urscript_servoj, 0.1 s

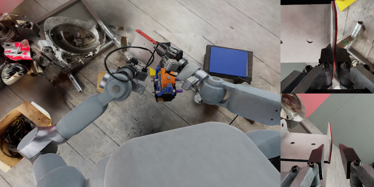R joints -54 20 -20 124 2 -8 20, 474 -122 451, 85 51 -16, 43 -47 77, 25. L joints 32 -59 28 -117 65 23 67, 476 -28 351, 62 -32 -71, -49 55 -68, 4. Camera 102 32 1203, 24 -5 -97, -22 -98 0
servoj([-0.9441, 0.3570, -0.3449, 2.1559, 0.0410, -0.1404, 0.3482]) # right
rq_move(193) # right
servoj([0.5556, -1.0222, 0.4963, -2.0364, 1.1378, 0.4073, 1.1657]) # left
rq_move(245) # left

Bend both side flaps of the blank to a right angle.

servoj([-0.9947, 0.2694, -0.3487, 2.1888, 0.0224, -0.0977, 0.3933]) # right
rq_move(192) # right
servoj([0.5487, -0.9893, 0.4726, -2.0236, 1.0616, 0.3350, 1.1456]) # left
rq_move(255) # left
